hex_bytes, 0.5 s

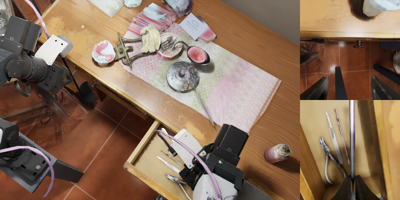R 117 847 83, -6 98 19, 74 -8 66, 5. L -235 829 317, 35 91 21, 81 -18 -55, 50. Camera 887, 0 96 29, 100 0 0

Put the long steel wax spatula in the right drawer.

71C6B9ACC7B98396E2FFF8008008008008008006FC
